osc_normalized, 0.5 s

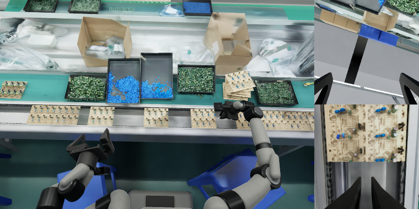R 530 -318 16, -1 34 -94, 100 0 -1, 14. L 277 255 380, 93 3 -37, -15 94 -30, 89. Camera 42 46 1064, 47 0 -88, 3 -100 2

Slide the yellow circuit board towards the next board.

[0.002, 0.057, -0.125, -0.007, 0.002, 0.002, 0.01, 0.000, 0.000, 0.000, 0.000, 0.000, 0.000, -0.98]
